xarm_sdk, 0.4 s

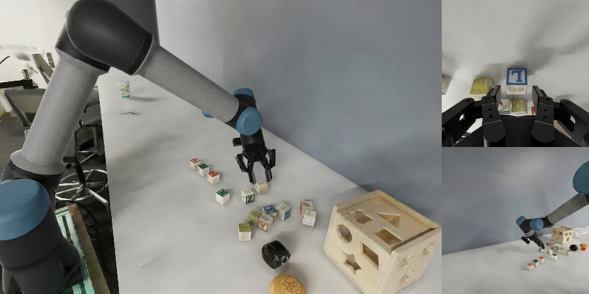R 602 -108 45, -23 -60 -77, 93 -37 0, 44. Camera 94 -568 495, 54 71 -45, 80 -61 0
arm.set_servo_cartesian([601.9, -108.2, 45.2, 179.8, 40.0, 68.4])
arm.set_gripper_position(440)

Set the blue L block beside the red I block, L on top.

arm.set_servo_cartesian([602.0, -108.2, 28.2, 179.8, 39.9, 68.4])
arm.set_gripper_position(441)
